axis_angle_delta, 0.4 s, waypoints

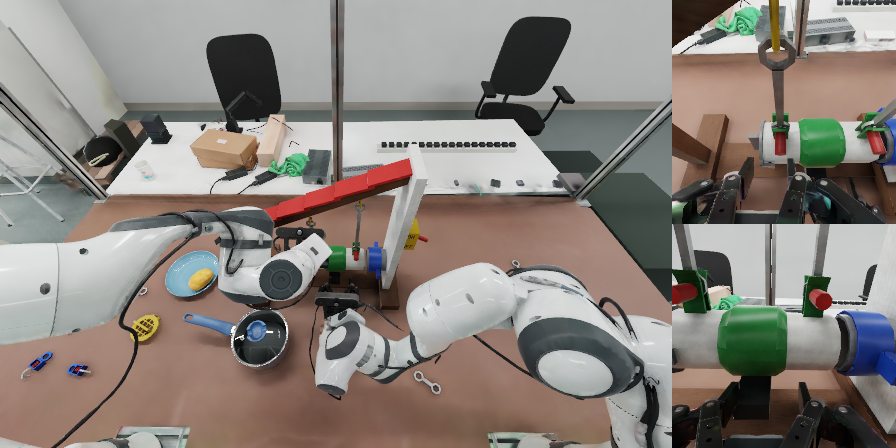R 480 -10 112, 95 -7 -29, -7 -100 3, 61. L 482 89 249, 60 -2 -80, -4 -100 0, 36. Camera 69 1 930, 63 0 -78, 0 -100 0

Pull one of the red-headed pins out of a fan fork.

right position: 0.2 1.8 -1.1; rotation: 0.56 -0.02 0.83 3.0; gripper: 6.2
left position: 1.9 -0.9 -1.6; rotation: -0.09 -0.79 0.60 1.0; gripper: 3.6
